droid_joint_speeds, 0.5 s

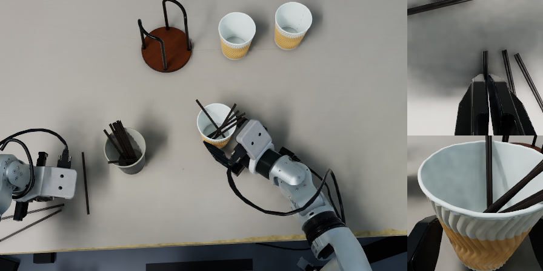R joints -41 -39 46 29 45 -7 26, 379 -44 39, 60 76 -26, 79 -62 0, 62. L joints -57 74 -69 20 -11 -3 -64, 261 267 12, -1 -18 -98, -100 4 0, 3. Camera 65 -18 939, 32 0 -95, 1 -100 0

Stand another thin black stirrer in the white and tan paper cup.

[0.00, 0.00, 0.00, 0.00, 0.00, 0.00, 0.00, 0.28, -0.13, 0.20, 0.07, -0.21, -0.08, 0.10, -0.19, 1.00]
